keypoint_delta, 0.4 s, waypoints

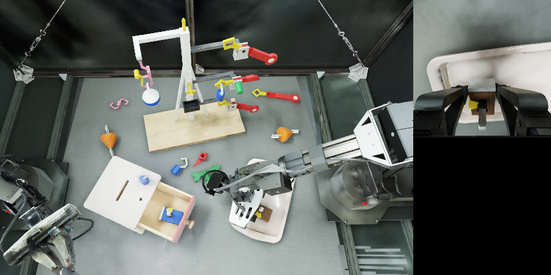R 145 798 144, 24 97 -10, 45 -2 90, 36. L -266 613 -9, 69 1 -73, -73 0 -69, 3. Camera 821, 1 91 42, 100 -1 0

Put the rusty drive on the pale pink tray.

R502502501508498510496499485 L500500500504500503497500497
